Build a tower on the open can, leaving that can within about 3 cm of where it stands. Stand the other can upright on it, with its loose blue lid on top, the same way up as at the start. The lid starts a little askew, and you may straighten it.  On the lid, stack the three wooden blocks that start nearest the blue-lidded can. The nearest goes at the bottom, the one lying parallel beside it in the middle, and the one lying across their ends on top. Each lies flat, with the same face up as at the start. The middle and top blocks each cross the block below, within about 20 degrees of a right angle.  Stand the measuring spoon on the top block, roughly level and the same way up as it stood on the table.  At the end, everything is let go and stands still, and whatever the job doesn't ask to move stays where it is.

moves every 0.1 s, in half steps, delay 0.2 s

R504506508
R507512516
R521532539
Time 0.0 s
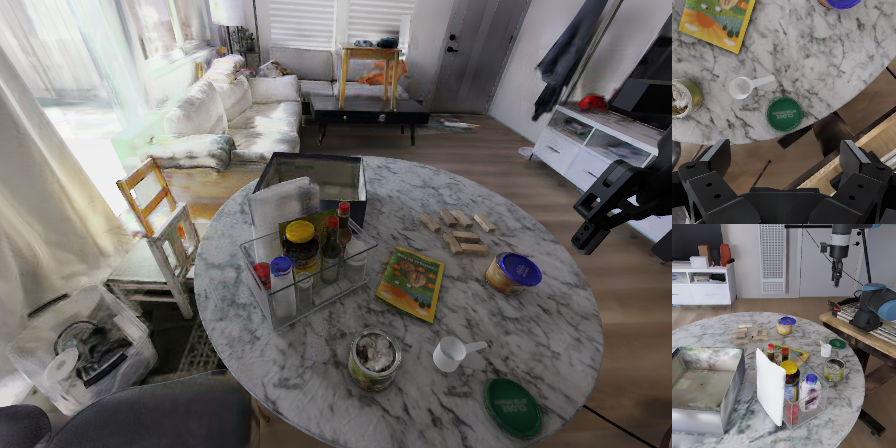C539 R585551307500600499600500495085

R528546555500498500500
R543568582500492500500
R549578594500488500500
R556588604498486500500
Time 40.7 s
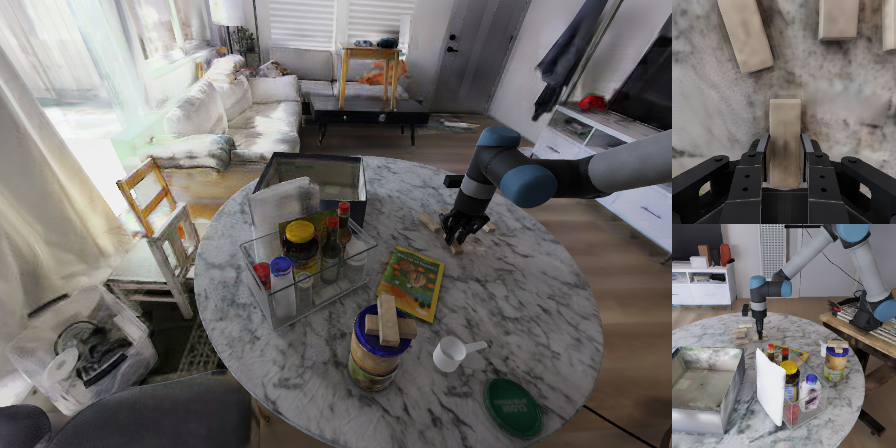C539 R591625393500600500600500510022

hold
hold
hold
hold
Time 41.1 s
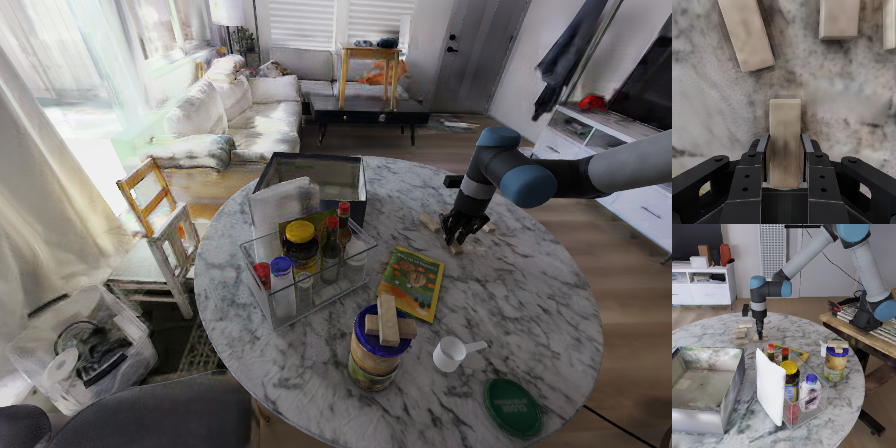C539 R591625393500600500600500510022

R498488500
R498476500
R498446498
R498422498
R481392477502494500490
R463382459502490500490
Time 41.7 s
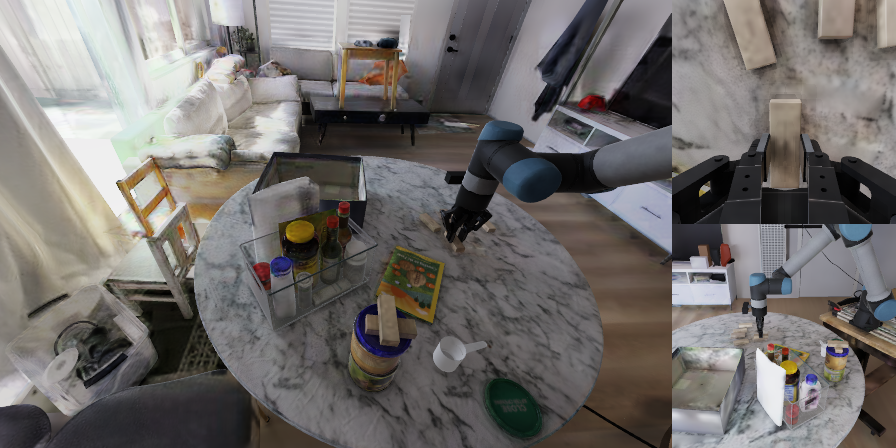C539 R591620392500600499600500510022

R443388428502470500490
R431402414500456500490
R422422397500434500490
R418432395500426500490
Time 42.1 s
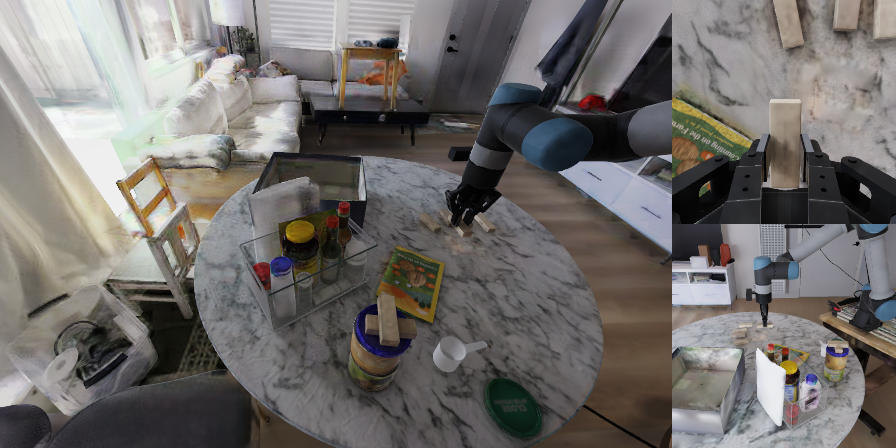C539 R584600384500600500598500520022

R416446389500418500490
R414452387500418500490
R412458383500418500490
R412462383500420500490
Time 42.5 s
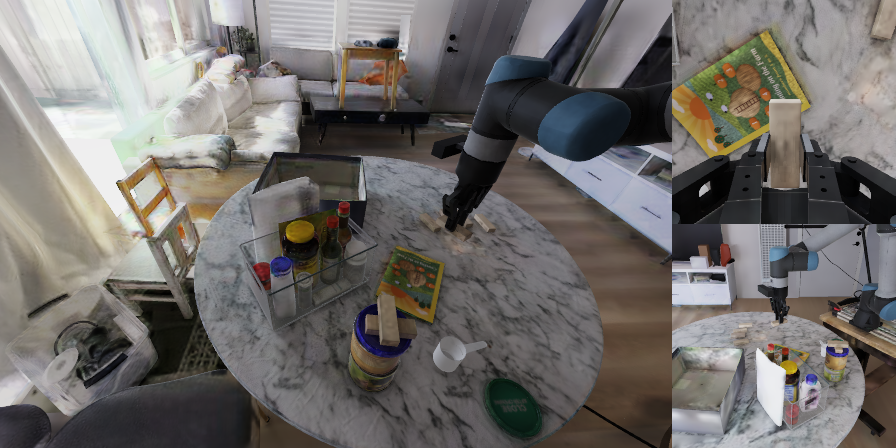C539 R569589365500600500579500562022

R412464383500420500490
R412464383500420500490
R412462383500430500490
R412464383500442500490
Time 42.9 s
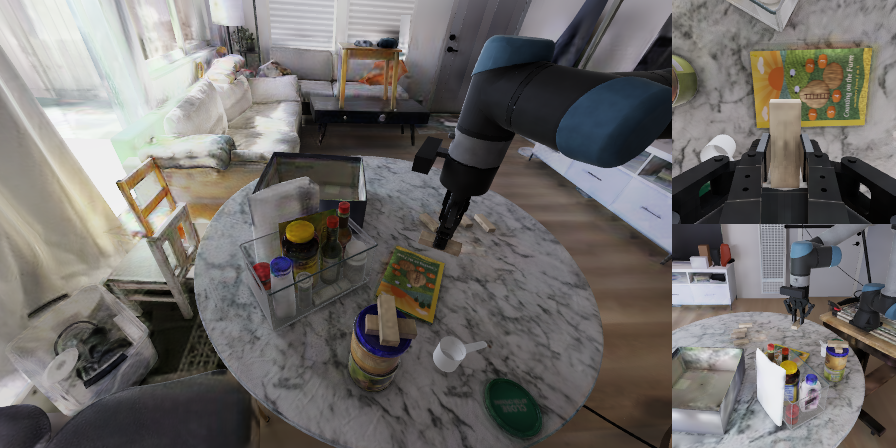C539 R553582344500600500539500592022

R412470383500464500490
R410474385500478500490
R420494397500494500490
R429512409
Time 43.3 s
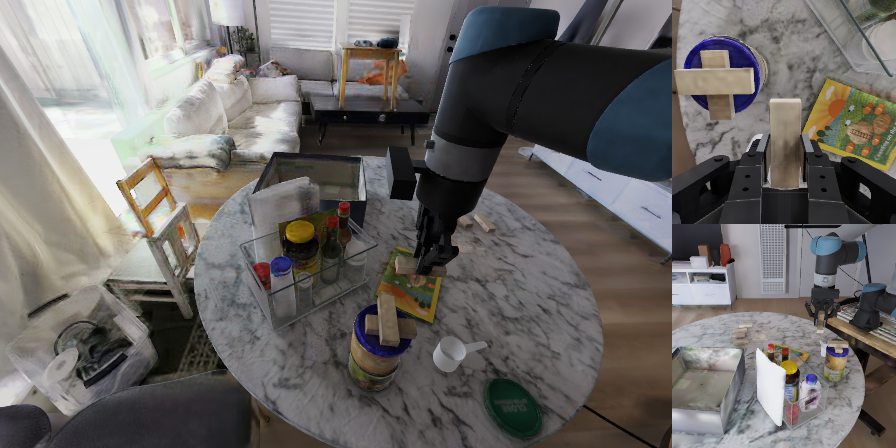C539 R537576323501600499507500600022

R458534446
R477540471
R494536494
R496526496
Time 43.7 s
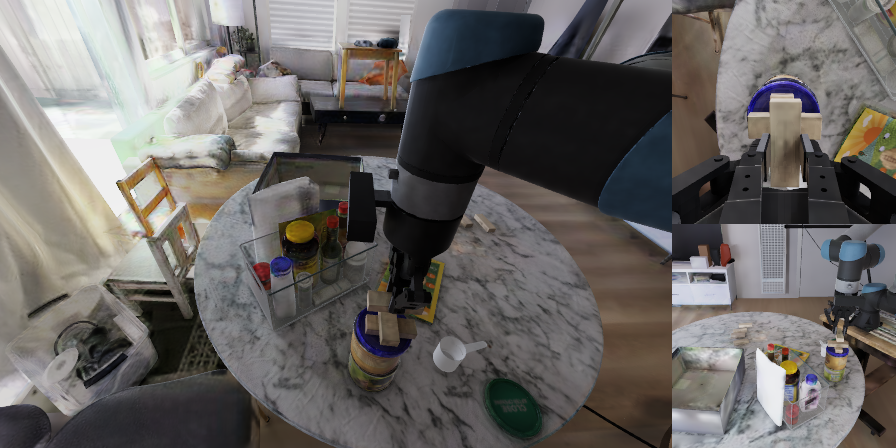C539 R527579309501600500505500600022

R498514500
R500508500
hold
hold
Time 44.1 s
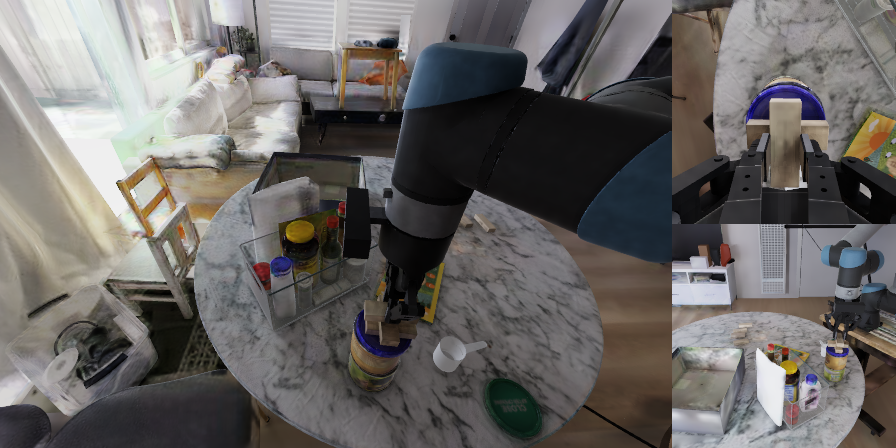C539 R526583308501600500505500600022

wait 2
R500502500500500500518
R500502500500500500518
R500490500500500500518
R500478500500500500510
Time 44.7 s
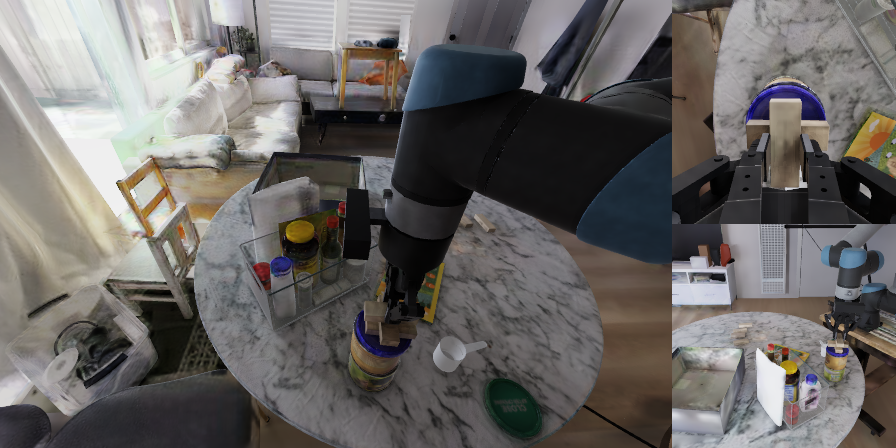C539 R526583308501600500505500600026

R508450500
R518428503
R546432506502526502500
R568452506502550502500
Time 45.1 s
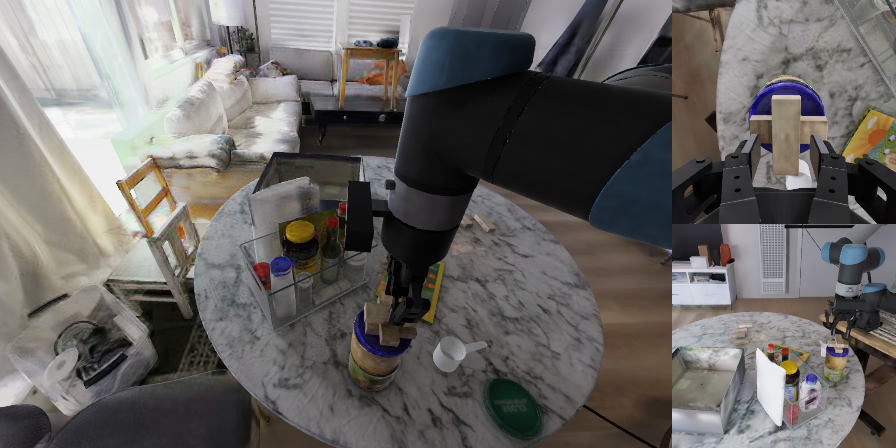C539 R527578308501600499505501600040

R574478507502578502500
R560488506500586500500
R550498504500592500524
R546500504500592500524
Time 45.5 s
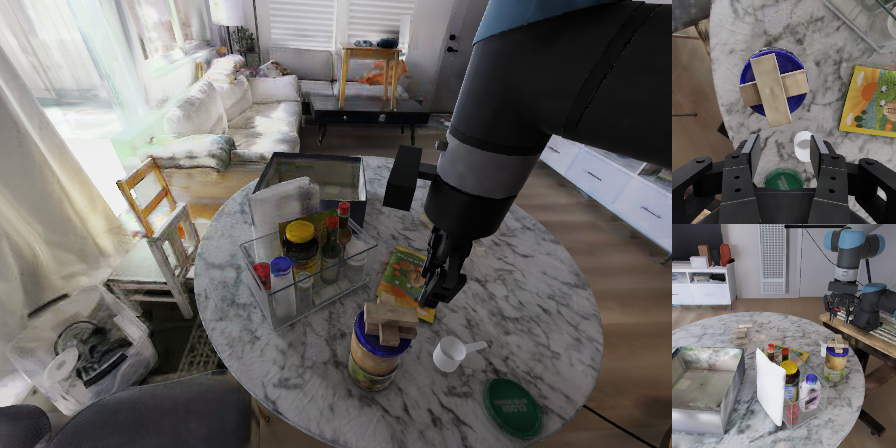C539 R538571309500600500537500593040

R546504504500592500522
R544506504500592500509
R542510503500592500500
R540514503500592500500
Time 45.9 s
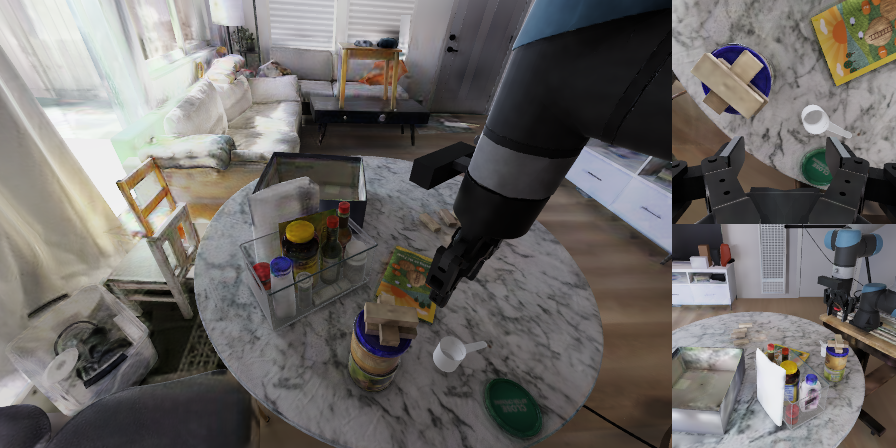C539 R546572309500600500581500558064

R536522503500592500500
R532526503502590500500
R526532503502592500500
R524534503502592500500
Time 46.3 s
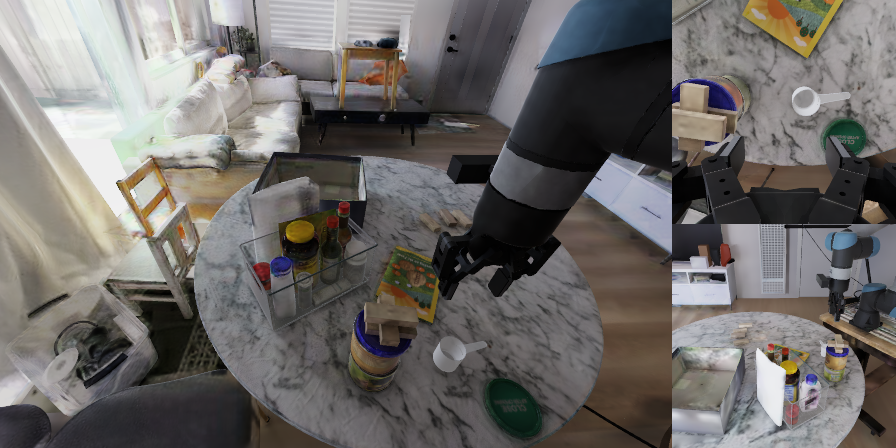C539 R553575310500600499600500504064

R520536503500592500500
R516538503500590500500
R512540502500592500500
R510544500500592500500
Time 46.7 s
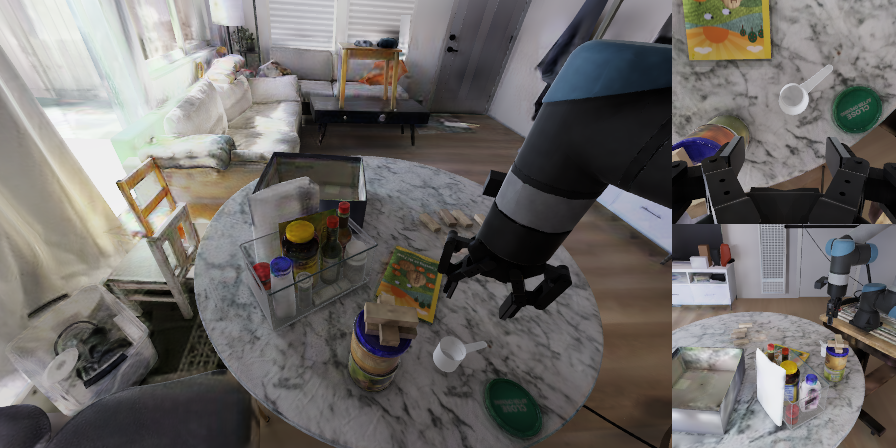C539 R556581310500600500586500449064

R506554500500590500500
R504566500500588500500
R502580500500562500500
R502586500500536500500
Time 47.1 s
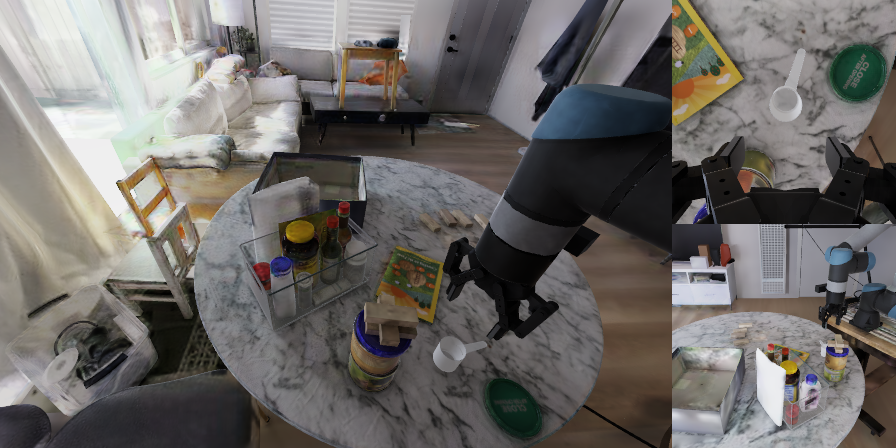C539 R558590310500600500546500411064

R500568500500508500500
R500546502
R500518502
R500510500
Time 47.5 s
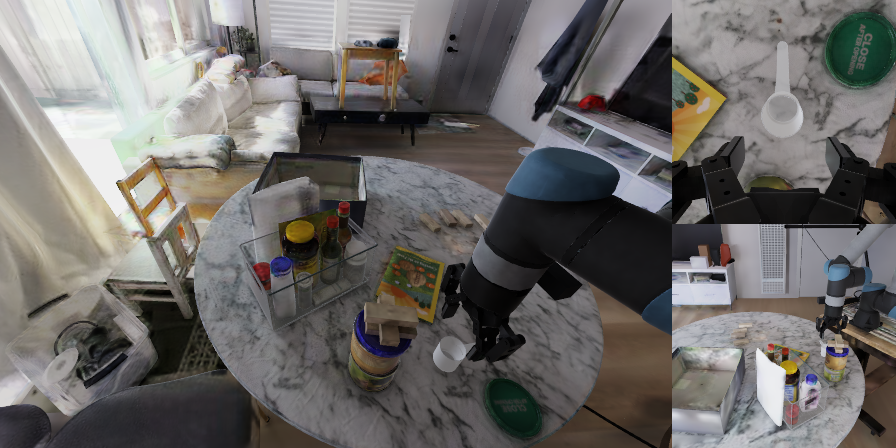C539 R558603310500600500525500403064

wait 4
R504508502
R508518504
R512544506
R512562506
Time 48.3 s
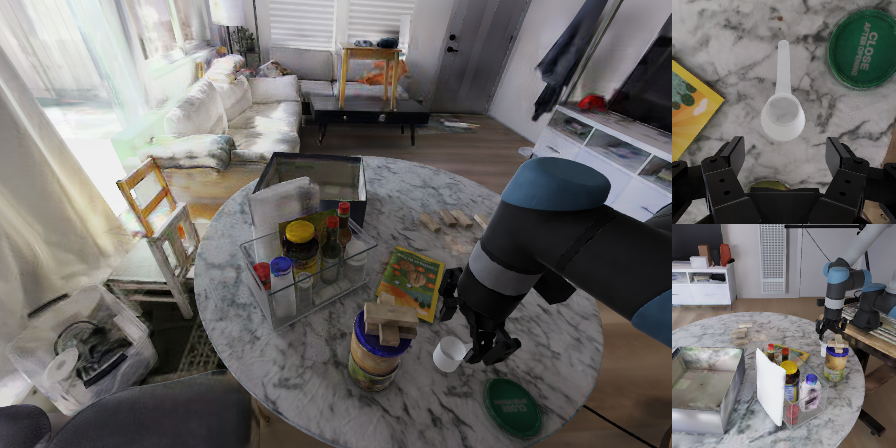C539 R558606310500600500525500403064

R508572504
R504564502
R502546500
R502532500
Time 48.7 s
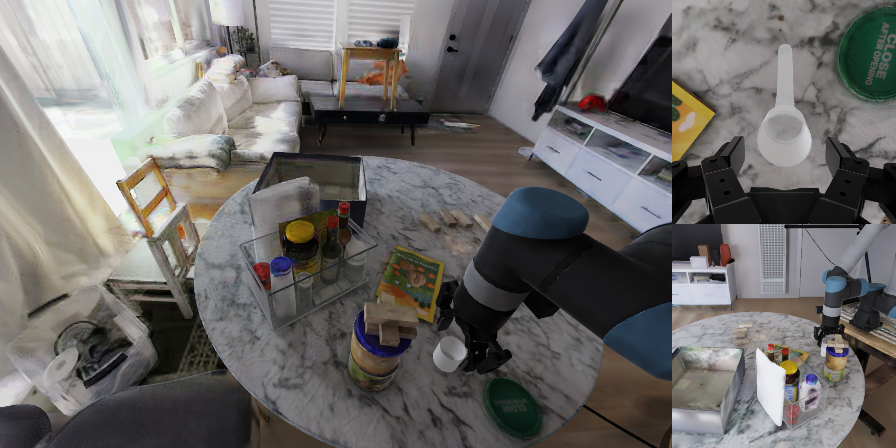C539 R560616311500600500525500403064

R500514502
R500508502
R500500502500500500460
R500498500500500500460
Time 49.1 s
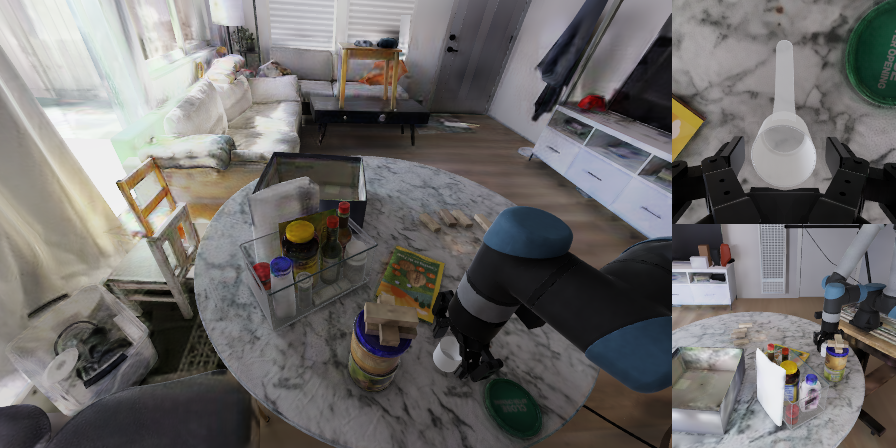C539 R560622311500600500525500403064

R500498502500500500460
R500498502500500500460
R500498502500500500460
R500498500500500500460
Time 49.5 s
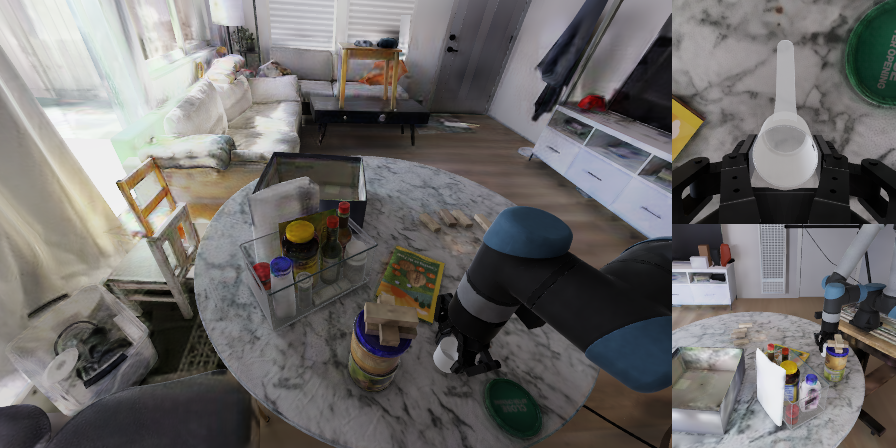C539 R560622311500600500525500403043

R500498500500500500460
R500486502
R500476502
R500444502
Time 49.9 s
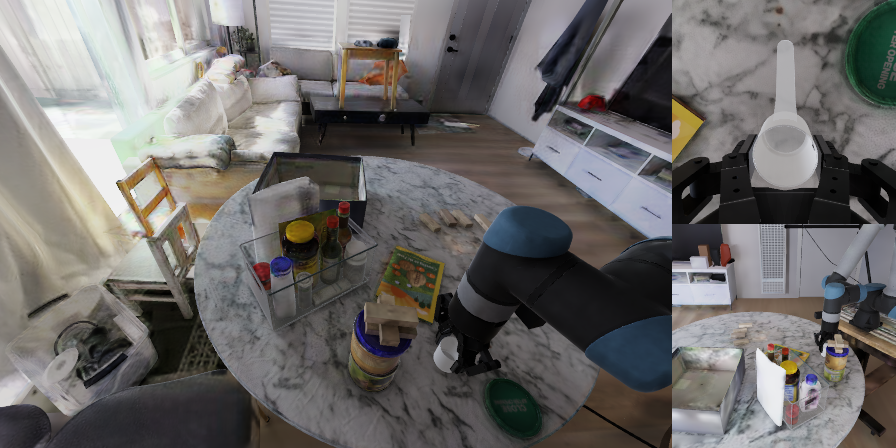C539 R560622311500600499525499403043

R500420500
R500382500502504500490
R498364500502508500490
R492350502502516502490
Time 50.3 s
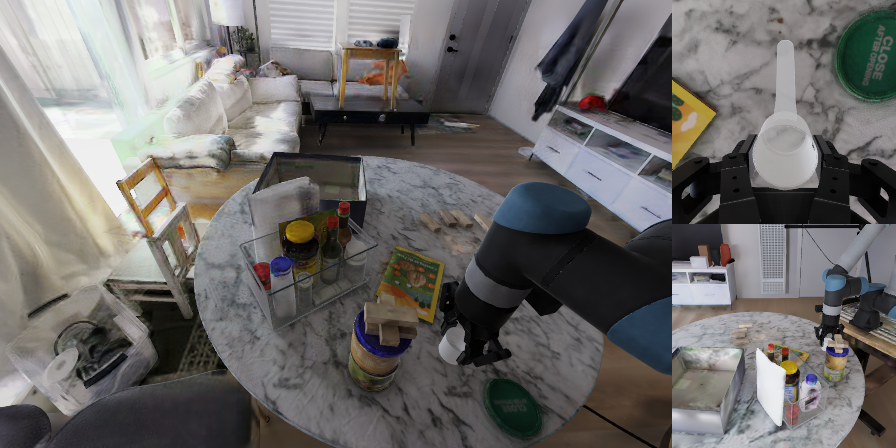C539 R560611311501600499525499403043

R486348500500522502490
R462354497500528500490
R442360494500528500490
R400406490500526500490
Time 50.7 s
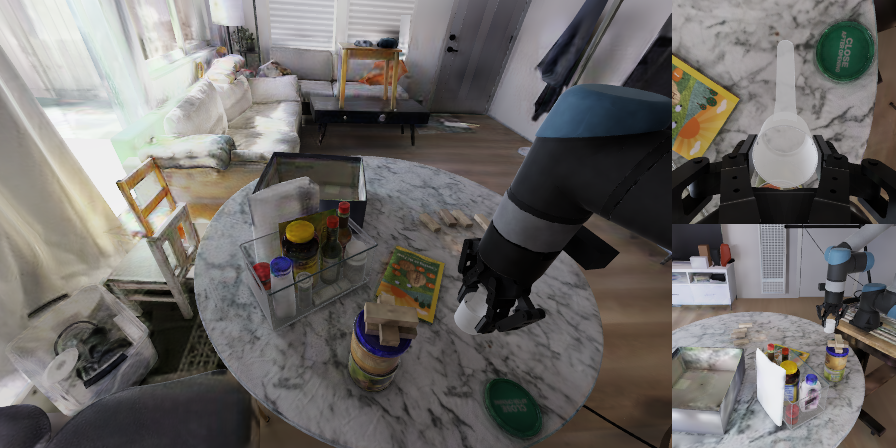C539 R558585311500600500515500401043

R374446488500526500490
R362496485500518500490
R372512485500512500490
R412534489
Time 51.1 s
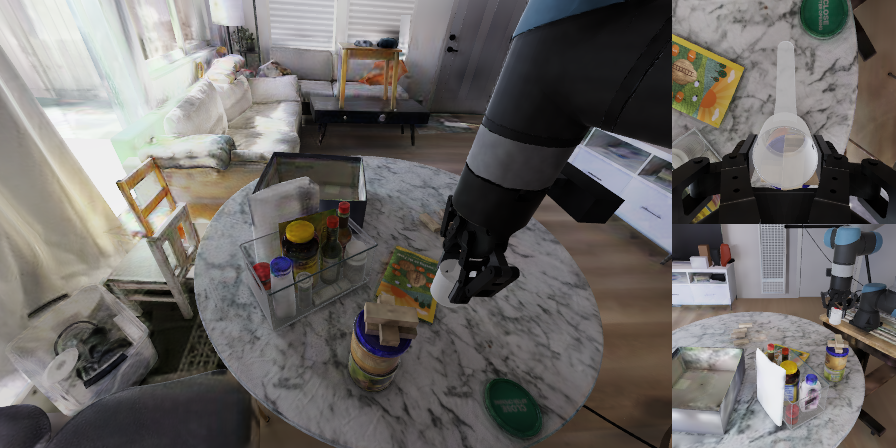C539 R541569310500600500498500400043

R444540494
R480538497
R492528498
R500516498
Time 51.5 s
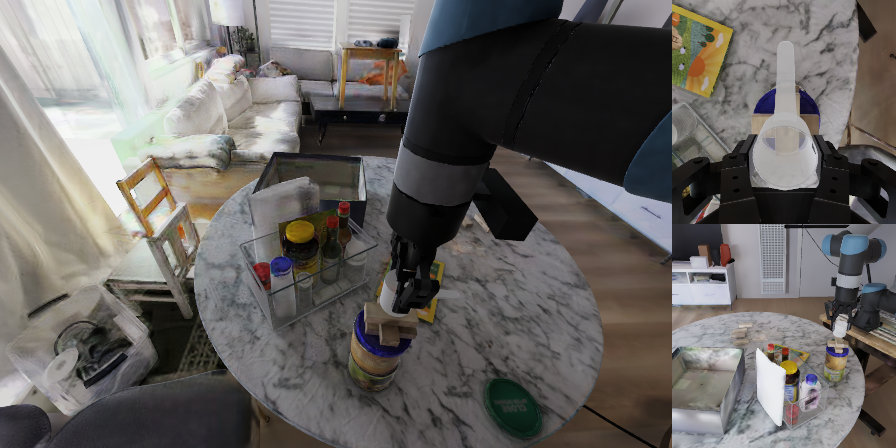C539 R526574308500600500495500400043

R500510498
R500504498
R500504498
R500504498
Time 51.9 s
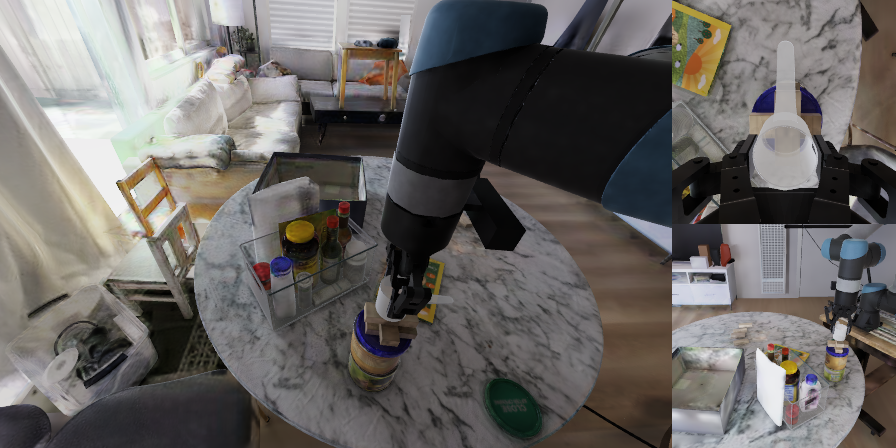C539 R525577308500600500495500400043

hold
hold
hold
R500500498500500500523
R500500498500500500523
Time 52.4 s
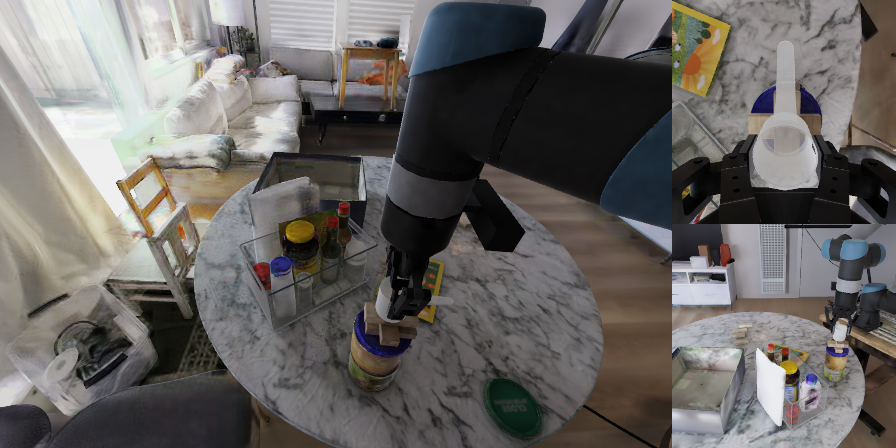C539 R525577308500600500495500400043

R500490500500500500523
R500480500500500500516
R500450500
R500428500
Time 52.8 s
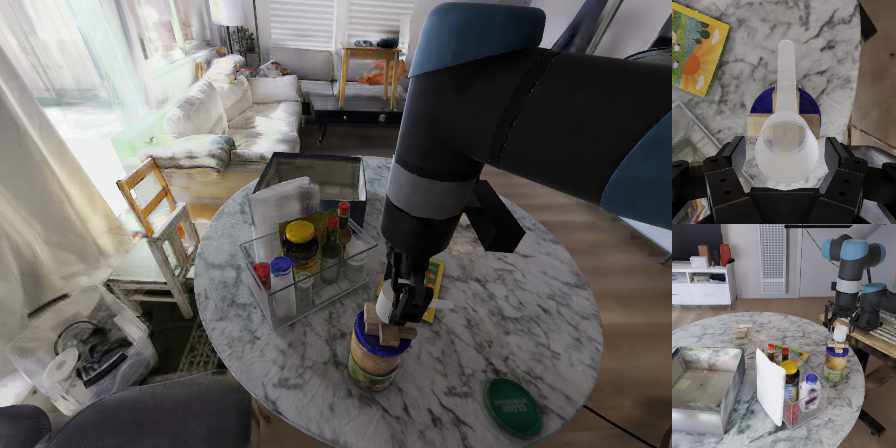C539 R525576308500600500495500400064

R498410502
R498412502
R500432502
R500450500
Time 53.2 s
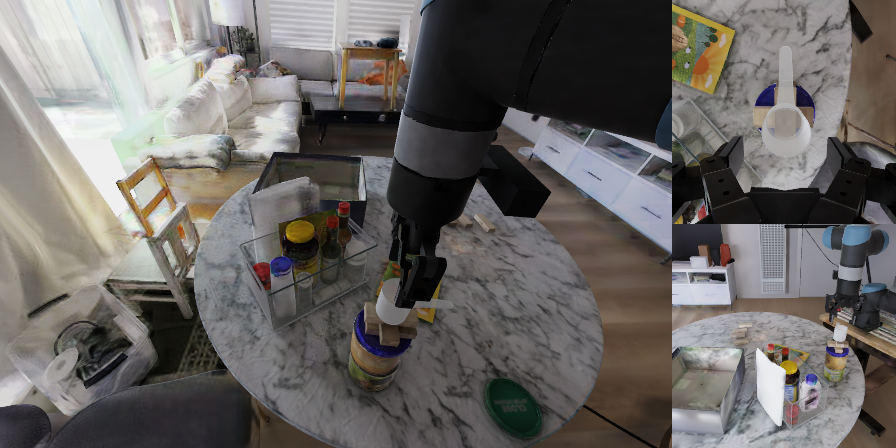C539 R525565308500600499495499400065

R500476500
R500484502
R500494502
R500494500
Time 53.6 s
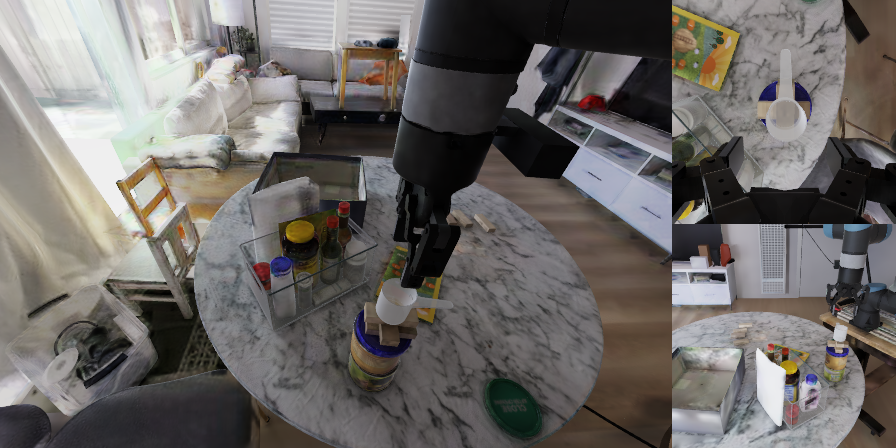C539 R525558308500600499495499400065

R500494500
R500494502
R500496502
hold
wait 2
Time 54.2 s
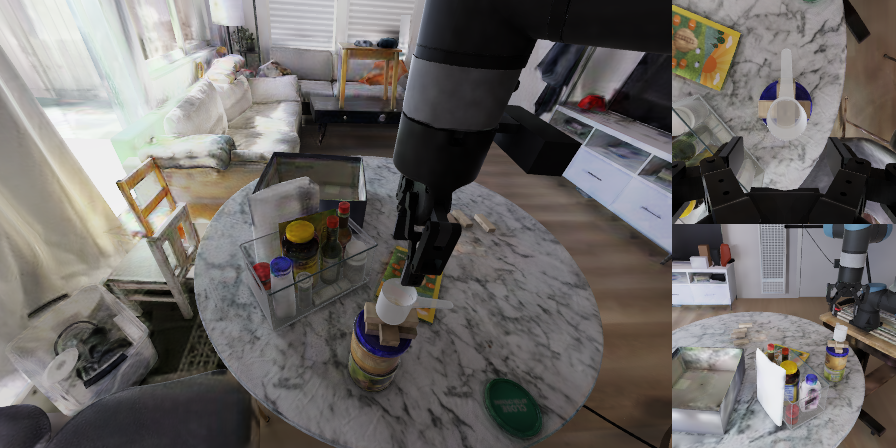C539 R525557308500600500495500400065

hold
hold
hold
hold
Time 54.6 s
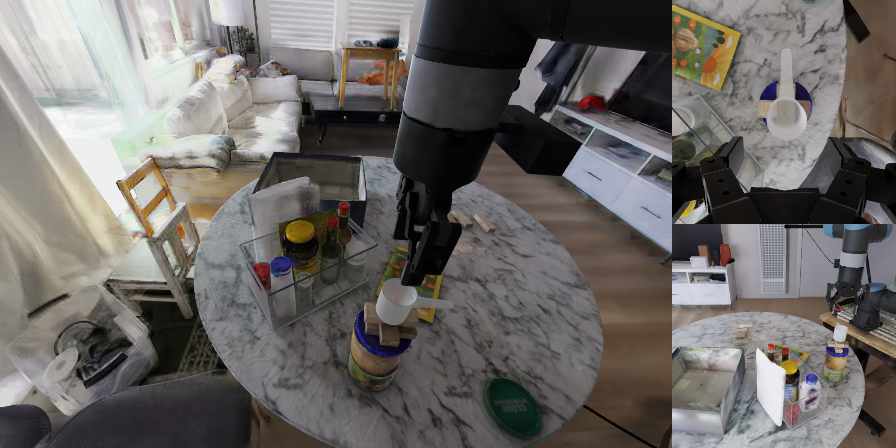C539 R525557308500600500495500400065

hold
hold
hold
hold
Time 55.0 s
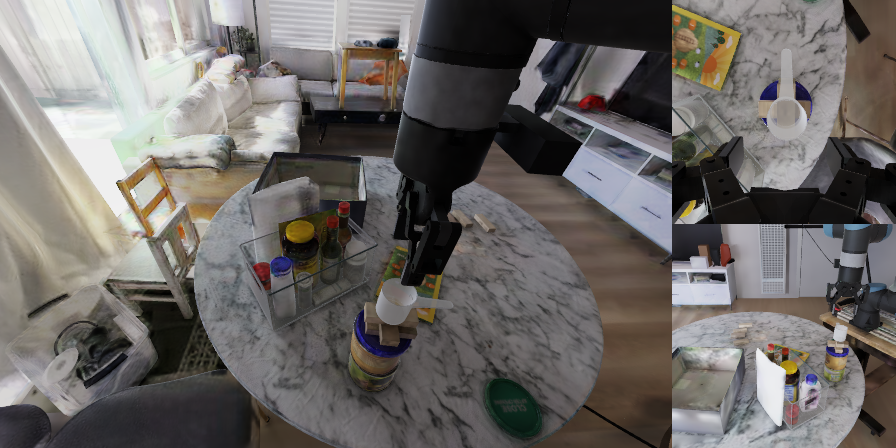C539 R525557308500600500495500400065

hold
hold
hold
hold
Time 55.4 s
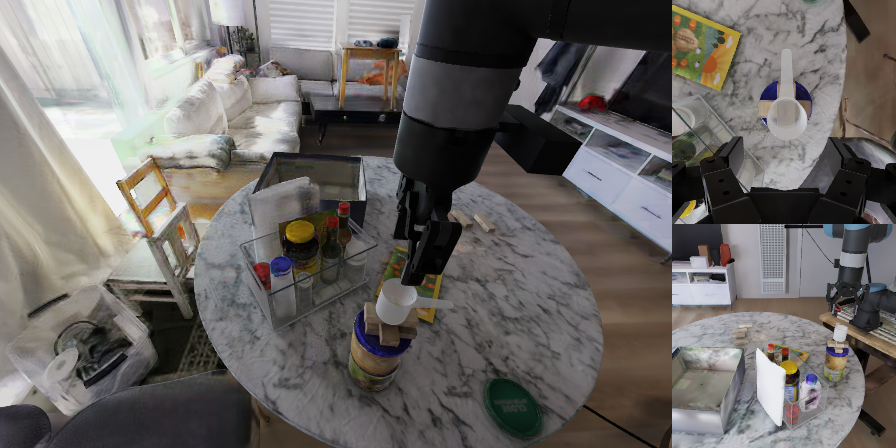C539 R525557308500600500495500400065

done
